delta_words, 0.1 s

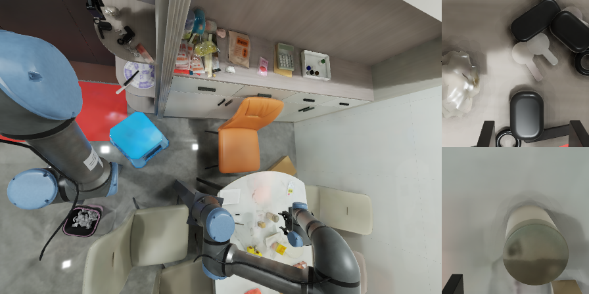R 826 981 -419, -1 100 0, 6 0 -100, 88. L -201 754 577, 16 99 2, 13 0 -99, 50. Camera 878, 37 93 7, 93 -37 0

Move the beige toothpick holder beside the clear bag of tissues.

R right 4 down 16 near 3 cw 1 close 1 L right 0 open 1
